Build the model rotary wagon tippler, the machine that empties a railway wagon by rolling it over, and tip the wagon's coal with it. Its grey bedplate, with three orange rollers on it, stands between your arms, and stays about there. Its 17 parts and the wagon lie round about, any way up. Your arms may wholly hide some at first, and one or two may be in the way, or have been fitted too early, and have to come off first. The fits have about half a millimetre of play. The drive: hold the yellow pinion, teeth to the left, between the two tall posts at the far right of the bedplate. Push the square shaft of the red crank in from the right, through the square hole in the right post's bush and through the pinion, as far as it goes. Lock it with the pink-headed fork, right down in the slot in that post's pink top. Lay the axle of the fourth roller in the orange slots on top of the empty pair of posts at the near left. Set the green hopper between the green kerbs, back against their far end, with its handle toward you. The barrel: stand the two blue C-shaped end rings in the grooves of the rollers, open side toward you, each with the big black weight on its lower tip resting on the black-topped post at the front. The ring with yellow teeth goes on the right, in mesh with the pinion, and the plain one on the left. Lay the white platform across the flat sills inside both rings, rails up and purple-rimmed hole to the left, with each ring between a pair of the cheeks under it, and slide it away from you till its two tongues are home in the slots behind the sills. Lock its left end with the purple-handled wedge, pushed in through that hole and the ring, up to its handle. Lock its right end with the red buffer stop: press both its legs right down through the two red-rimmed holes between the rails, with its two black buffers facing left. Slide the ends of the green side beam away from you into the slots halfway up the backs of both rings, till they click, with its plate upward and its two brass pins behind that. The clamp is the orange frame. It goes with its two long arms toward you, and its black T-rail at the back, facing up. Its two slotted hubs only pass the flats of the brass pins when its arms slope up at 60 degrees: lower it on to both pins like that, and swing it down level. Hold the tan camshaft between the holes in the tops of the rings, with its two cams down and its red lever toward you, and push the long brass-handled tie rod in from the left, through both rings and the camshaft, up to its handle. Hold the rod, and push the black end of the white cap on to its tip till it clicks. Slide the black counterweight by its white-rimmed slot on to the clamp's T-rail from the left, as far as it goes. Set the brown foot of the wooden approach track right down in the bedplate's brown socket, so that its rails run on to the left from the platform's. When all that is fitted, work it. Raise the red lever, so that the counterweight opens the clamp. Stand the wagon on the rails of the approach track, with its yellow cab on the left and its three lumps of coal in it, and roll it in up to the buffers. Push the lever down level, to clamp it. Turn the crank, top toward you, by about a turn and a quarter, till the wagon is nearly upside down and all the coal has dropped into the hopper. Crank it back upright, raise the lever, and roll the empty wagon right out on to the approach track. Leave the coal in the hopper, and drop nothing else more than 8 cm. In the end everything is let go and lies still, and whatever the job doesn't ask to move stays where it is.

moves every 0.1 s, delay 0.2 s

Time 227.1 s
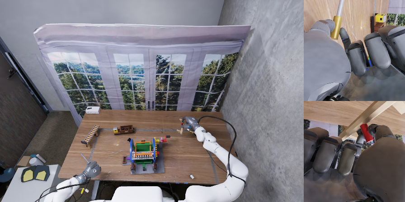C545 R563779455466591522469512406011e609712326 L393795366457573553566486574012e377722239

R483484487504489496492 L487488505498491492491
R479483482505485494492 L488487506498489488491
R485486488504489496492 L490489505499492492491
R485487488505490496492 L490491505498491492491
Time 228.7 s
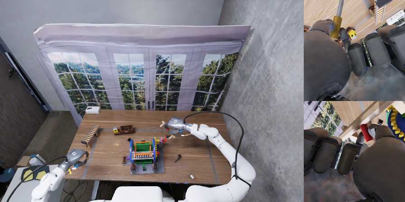C545 R528757424476593529557538427011e612705323 L384775377505597524495476597012e376727244

R476490483508484494492 L503492507496492482491
R475491482508483494492 L504493506496493482491
R473491480507482494492 L504493506497493483491
R473491480507483494492 L505494506497493482491
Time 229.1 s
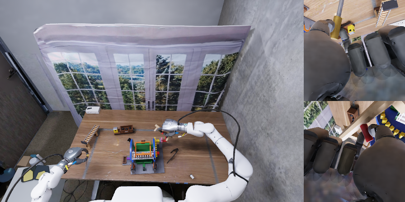C545 R519754416477592532577537448011e609703328 L385771380527594521478484596012e375728246

R475492481508483494492 L505493505497494482491
R474492479508482494492 L505494505496494482491
R472492479507482494492 L505494505496494481491
R473493480507483493492 L505494504497494481491
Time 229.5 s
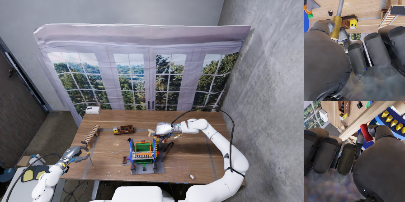C545 R509752407477591536590533472011e606701334 L387768382549585521466496594012e376730247

R473494480507483493492 L504495503497494481491
R473494479507482494492e483497519 L504495503497495481491
R473494478508482494492 L504495503497495482491
R473495479507483494492 L504496502496495482491
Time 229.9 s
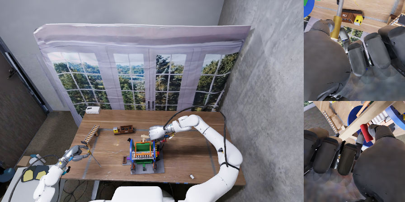C545 R499750399478589539597525498011e600699342 L389765384568570522460511591012e377733248

R473496478507482494492 L505497502496496481491e508514501
R476501482506486495492 L505497501497496481491e509515501
R479506484505491496492e489489509 L503496502498495481491
R489507490503496497492e496488503 L502498500497495481491
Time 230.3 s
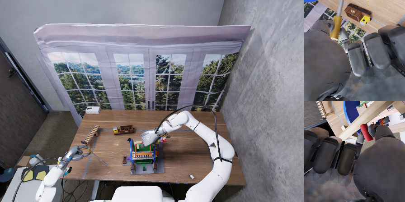C545 R489749390476588542596516523011e592697349 L391763385583550524458527587012e379737248

R497503495 L502499500497496481491
L501501499497496481491
L500501499497496480491
L499503498497496480491
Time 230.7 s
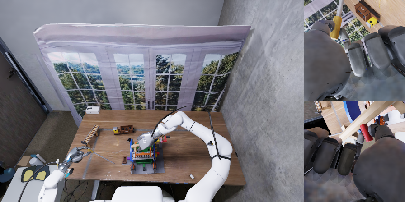C545 R485751387476587544595511529011e590694351 L391762385592527529462541583012e382741247

Re501491499 L499504498498496481491
Re501490499 L499506497498496481491
L499507497497495481491
L498509497497495481491
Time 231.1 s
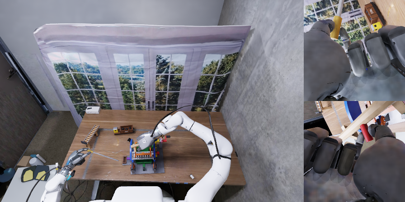C545 R485751387476587544595512529011e590692351 L391762384594502534471554579012e386745247

L498510497498495481491
L500513498498495481491
L502516499498495480491
Re501490499 L509520507498495483491
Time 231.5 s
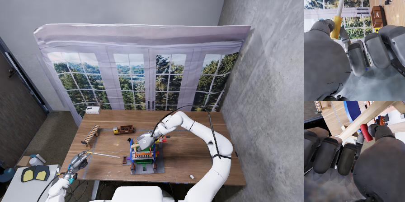C545 R485751387476587544595511529011e590691351 L390766383589478540481563575012e391750245

Re501490498 L514521513498496488491
L516517513499497490491
L510510508500498494491
L510505505
